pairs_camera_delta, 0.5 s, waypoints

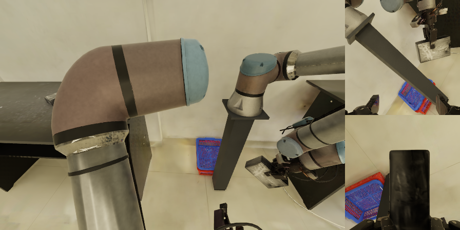R 503 292 725, -43 53 74, -56 49 -67, 46. L 197 337 460, 35 -26 90, 57 82 1, 87. Camera 1115, -3 -81 -59

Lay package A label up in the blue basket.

R: position x=+32 y=-33 z=+41 rotation rx=+12.2 ry=-6.3 rz=-10.9 grip=-40 | L: position x=+0 y=+0 z=+0 grip=+1
